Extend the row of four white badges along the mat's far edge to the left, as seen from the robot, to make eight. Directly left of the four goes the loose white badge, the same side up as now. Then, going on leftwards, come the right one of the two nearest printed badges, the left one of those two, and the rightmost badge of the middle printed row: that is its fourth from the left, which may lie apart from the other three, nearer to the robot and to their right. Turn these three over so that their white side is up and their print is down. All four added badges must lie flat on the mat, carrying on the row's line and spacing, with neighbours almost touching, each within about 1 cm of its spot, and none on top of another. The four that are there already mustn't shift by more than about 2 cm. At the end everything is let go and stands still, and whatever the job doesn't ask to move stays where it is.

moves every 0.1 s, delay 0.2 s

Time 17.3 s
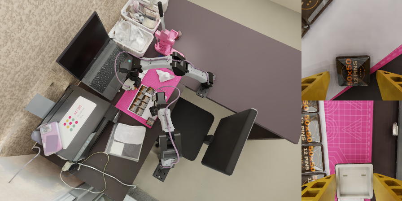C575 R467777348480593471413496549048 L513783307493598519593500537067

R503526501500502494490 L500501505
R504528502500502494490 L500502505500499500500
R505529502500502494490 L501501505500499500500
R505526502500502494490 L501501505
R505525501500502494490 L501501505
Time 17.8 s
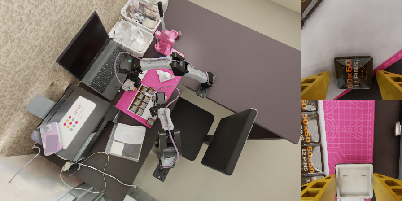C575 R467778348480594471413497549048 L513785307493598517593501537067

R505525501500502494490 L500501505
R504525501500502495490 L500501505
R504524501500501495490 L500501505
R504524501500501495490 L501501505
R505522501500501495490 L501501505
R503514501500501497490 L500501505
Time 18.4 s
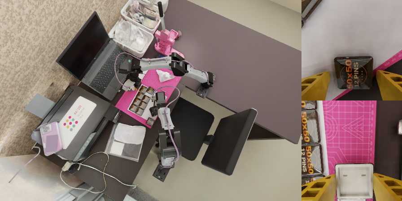C575 R468781348482594470413499549048 L513785307493598516593501537067

R501504501 L500501505
L500501505
L501501505
L500501505
R500499500500501500514 L500500505501499499475
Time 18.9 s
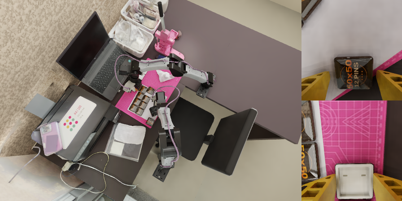C575 R469785348485594470413502550048 L513785307493599515593501537067

R500499500500500500512 L500500505501499499475
R500499501501500500508 L499501503501499500486
R497499502 L498501501501499501494
R495491503502500504500 L497492504504499501494
R493482503502500506500 L497483507507499501494
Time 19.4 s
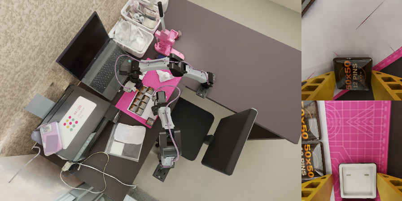C575 R470785347486594469413504550059 L514785308494598516593500536048

R490466503502500509500 L497467510512500501504
R488450502502500513500 L497451514517500502500
R489428501502500516500 L497429516523500503500
R490409500501500520500 L497415516527500503500
R493424499500500516520 L498435510521500502500
R500443498493503508520 L496452506520502503500
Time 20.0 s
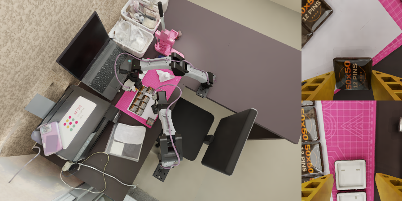C575 R466774348476593473414493550059 L513771312492594532593495536048

R506463497486507500510 L495467503521504504500
R510472497479510495500 L490468502525506505500
R512470497475512494500 L486460506529508506500
R513467495473513494500 L481451514533509507500
R514464491472513494500 L480448518535510508500
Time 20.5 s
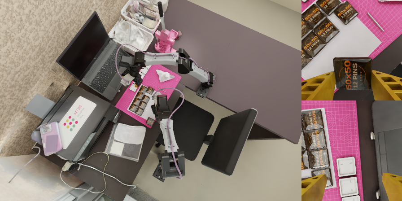C575 R467761350470589465420496560078 L511762310490585551594491533048

R516461489471512495500 L479448518535511508500
R518459488470512495500 L478447517535512508500
R518455489470512496500 L478445518536512509500
R516453490471513497500 L478442518537513510500
R515453490471513498500 L481441518537514511500
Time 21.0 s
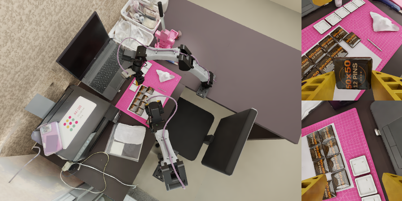C575 R472757350471579446434524571078 L501753314491564576596486524048

R514453490471513498500 L481439517538514511500
R513453490471513499500 L484441517538514512500
R512454491471513499500 L486446516536513512500
R512454492471513500500 L490451516536513512500
R510453492471513500500 L493450515536513513500
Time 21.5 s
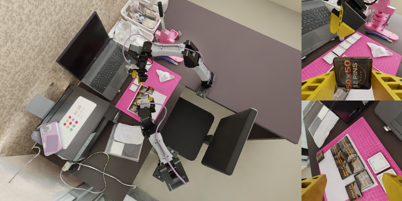C575 R479751349466564431453552571078 L490742319495534594598485511048

R510454493472512501500 L497450514537512513500
R509453493472512501500 L501449511538511513500
R508454493472512502500 L505453505531509512500
R507454494472512502500 L506456498523506510500
R506455494473512502500 L506458494517504509500
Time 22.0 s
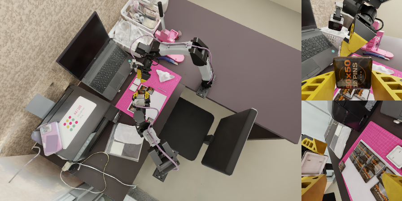C575 R484745347456545423474576559078 L486738327504503600599489496048

R504454495474512503500 L504466494512503508500
R503455495474512503500 L503474494509502506500
R503454495475512504500 L502477494507501506500
R501454495475512504500 L501480495506500505500
R501454493476511504500 L502483496505500504500
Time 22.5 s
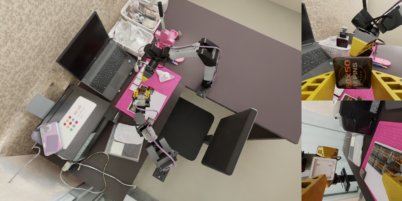C575 R488741345442526423494593535078 L487732326507493600600495493048

R500455493477512505500 L501489497503500503500
R499456491478513505500 L500496499
R498458490478514505500
R497459491478515505500 L500503500
R497460489485511507500 L500503500
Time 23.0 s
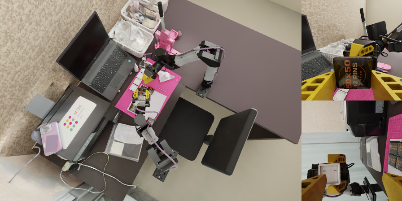C575 R490738341431509429508600505078 L487727325508488599600498492048

R497462488492508509500 L500503500
R497465491497505510500 L500503500
R499469491500503510500 L500502500
R500475492501502509500 L500502500
R501478490501502508500 L500502500
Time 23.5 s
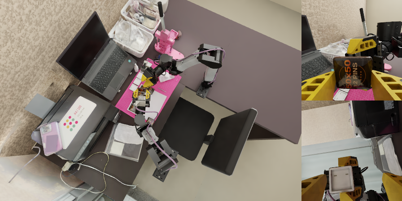C575 R488734337424501435509599491078 L487727325508489599600499492048

R501478492501501508500 L500502500
R502477492502501509500
R501477492502501509500
R501477490502501509500
R502477493502501509500
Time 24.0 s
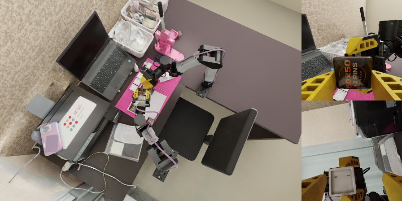C575 R488734333424501435510599490078 L487728325508489599600498492048

R502477496502501509500
R502477499502501509500
R503478499502500509500
R503478499502500509500
R503478498502500509500
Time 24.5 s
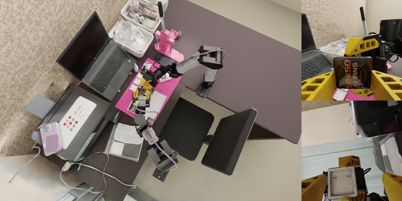C575 R488733332423501436509599490078 L487728325508489599600498492048

R503480499502500508500
R502486499502500506500
R500494499501500503500
hold
hold
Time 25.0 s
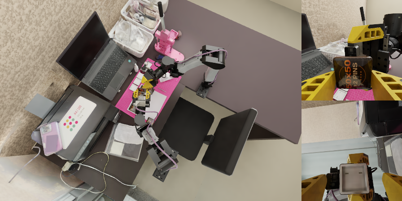C575 R488728332424496436502600492078 L487728325508489599600498492048

hold
R499502501
R499502500
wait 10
R500501495500501500500
R501501491500502500500
R502500489
R502500494
R502501496501503499500
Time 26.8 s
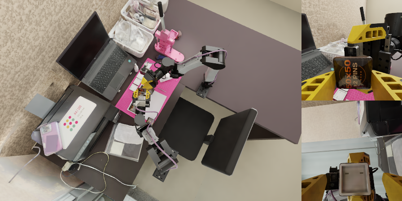C575 R488728328424496436502600492078 L487728325508489599600498492048

R502500496501503499500
R503501493500503499500
R504500493500503499500
R504499495500503499500
R505499498
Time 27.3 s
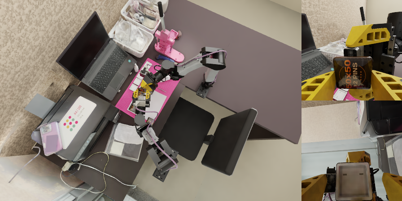C575 R487728325422496437502600492078 L487728325508489599600498492048

R505498501
R505498502
R506498501
R506498501
R505498501
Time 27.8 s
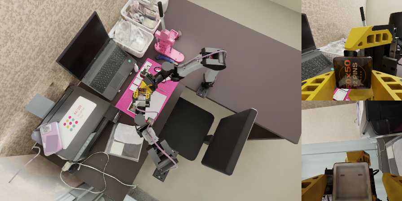C575 R487728325421497439502600492078 L487728325508489599600498492048

R503499500
hold
R500502500
R500501500
hold
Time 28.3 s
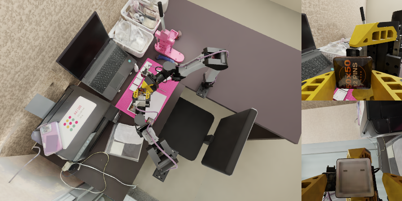C575 R489728325421497439502600492078 L487728325508489599600498492048

hold
hold
R500499501500500500463
R500499501500500500463
R500499501500500500481
R500499500500500500493
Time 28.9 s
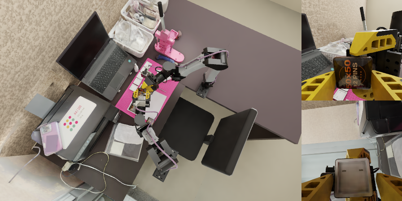C575 R489728325421497439502600492048 L487728325508490599600498492048

R500499500500500500493
R500499500500500500493
L500499500501500500519
L499499501500500500519
L499500501500500500512
hold
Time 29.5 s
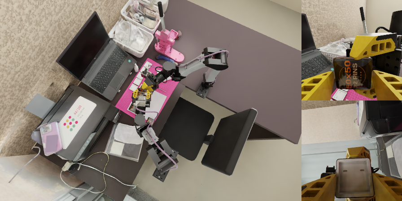C575 R489728325421497439503600492048 L487727325508489599600499492066

R500499504 L499501495
R501499508 L498500489
R501500510507496504490 L498501483494497496500
R501501512513492507490 L498500480488493492500
R499503511519488510490 L500503480483491489500
R496503507521486512490 L498512481479488487500
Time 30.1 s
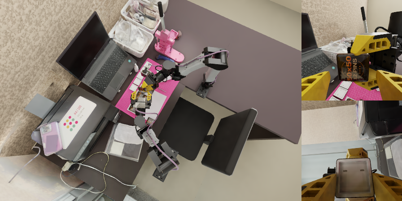C575 R489729328421499439501600497048 L488726321506491599600497494066

R494508504523484512490 L497528482474487484500
R492518503523484510490 L496540482471486482500
R490527503523484508490 L500544482470487481500
R489529503523484508490 L501541482471487482500
R489531503523484509490 L502536481473487483500
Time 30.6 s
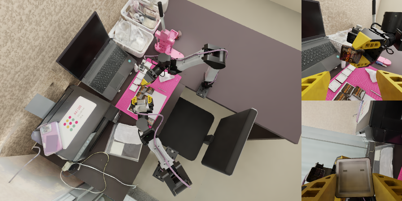C575 R486728332430505429483596523048 L488725313492512599598484510066

R488531503523484509490 L502530481474486484500
R487534503523484508490 L503528480475486485500
R487536503522484508490 L505528479475486485500
R488538503522484507490 L505530478475486485500
R489541502522484507490 L506531477476486486500
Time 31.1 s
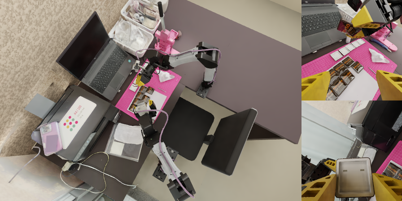C575 R479734334441518422465582546048 L490735307483542589591473530066

R489542502521485507490 L506531477476486486500
R489543502521485507490 L507530477476486486500
R489545501521485506490 L506529478477485487500
R488545501522486506490 L506532479476485487500
R490546501522486506490 L506536478475485486500
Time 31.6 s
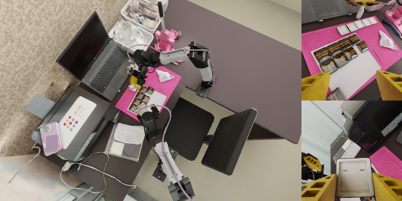C575 R472744336450533420446560559048 L493744300480566572581469550066

R491547500522486505490 L506536478475486486500
R492547498522486505490 L507534479476486487500
R492548497522486505490 L508533481476486487500
R494548497522486505490 L508533482476486487500
R493548498522486505490 L507533482476486487500
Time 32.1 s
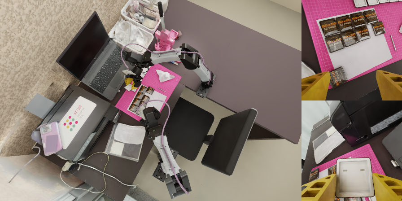C575 R465756338456550426430532563048 L496757294483586549567473569066

R495547499521486505490 L506532482476486488500
R497545499520487505490 L506529483477487489500
R500538499515490502490 L505522486481490491500
R501534499511493500490 L505518487485493494500
R501530499507495499490 L505516488488495495500
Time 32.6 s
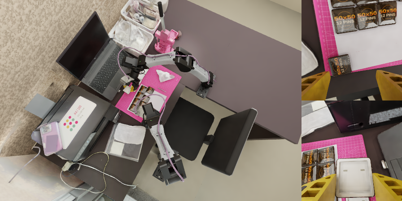C575 R462767338459564435418506557048 L498768291492596525552483584066

R501529498505496498490 L504515489490496496500
R501529497504496498490 L504514491490496496500
R501529496503496497490 L504513491491497496500
R501528496502497498490 L504513492491497497500
R501527496502497498490 L503512493492497497500
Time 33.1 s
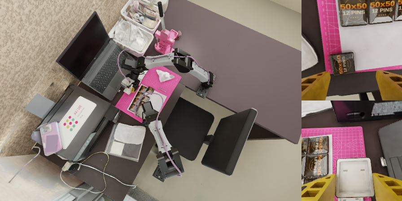C575 R461771339460569439415498553048 L498772290494598518547487587066

R500525496502497498490 L503511493492498497500
R502525495500498496490 L503508493493499497500
R503524495499498495490 L503505494494499498500
R503522495499499495490 L503503495495499498500
R503519495498499495490 L503503495495499498500
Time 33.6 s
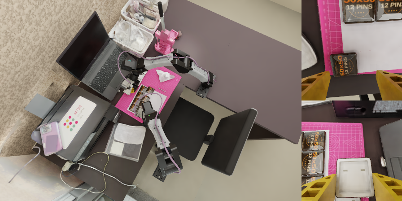C575 R461774339460570441414494551048 L499775289495599514546489588066

R503518495498499495490 L503503495495499498500
R503518495498499495490 L503503495495499498500
R503516495498499496490 L503503495495500498500
R503509496498499497490 L503502494496500499500
R502500497 L503501495
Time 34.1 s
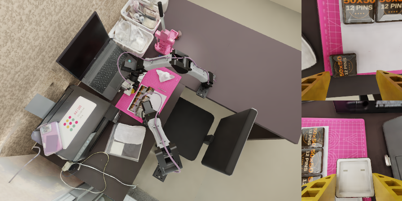C575 R461778339462571441414497551048 L498775289496599513545490589066

R501496498 L502501497
R501496498
R501497499
R501498499
hold
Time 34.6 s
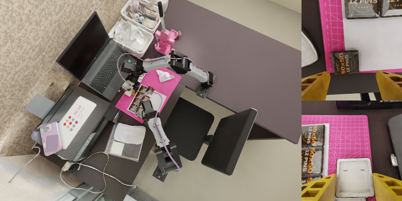C575 R462779338463571440414498550048 L499776288497599510545492589066

hold
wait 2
R500504500500501499490 L499508499498499499500
R501508500 L498515497496498498500
R501509500 L498515498496498498500
R502511501500501498490 L499514497496499498500
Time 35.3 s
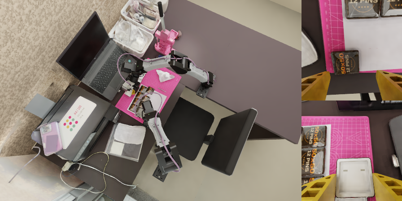C575 R462779338464571439414498550048 L499777288498600508544494589066

R503512500 L499512497497499499500
R503514500500501497490 L499512497497499499500
R503515501500501497490 L500512496496499499500
R503516500500501497490 L500510496497499499500
R503515500500501497490 L499510496497499499500
